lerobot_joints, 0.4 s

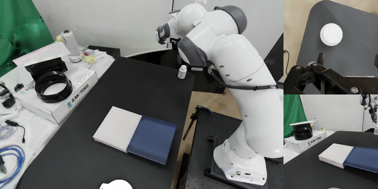R joints -16 49 -45 -92 24 120 -82, 367 -546 153, -26 -3 -97, -29 96 5, 84. Camera 282 406 842, 24 -62 -75, -93 -36 0
{"j1.pos": -15.7, "j2.pos": 48.8, "j3.pos": -45.4, "j4.pos": -91.5, "j5.pos": 23.6, "j6.pos": 120.2, "j7.pos": -82.1, "grip.pos": 100}

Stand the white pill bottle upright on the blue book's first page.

{"j1.pos": -18.3, "j2.pos": 53.0, "j3.pos": -45.1, "j4.pos": -86.0, "j5.pos": 21.8, "j6.pos": 120.4, "j7.pos": -83.7, "grip.pos": 100}
